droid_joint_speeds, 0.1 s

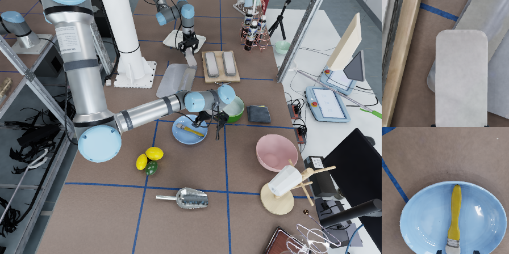R joints 60 -81 99 -101 148 49, 426 -480 119, -39 18 -90, -43 -90 0, 40. L joints -25 -121 -105 -87 -106 -2, 352 141 76, 0 0 -100, -94 -34 0, 57. Camera 431 -1119 1007, -3 56 -83, 100 5 0

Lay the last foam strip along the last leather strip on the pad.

[0.00, 0.00, 0.00, 0.00, 0.00, 0.00, 0.54, 0.07, -0.57, 0.66, -0.11, 0.05, 0.75, 0.38]
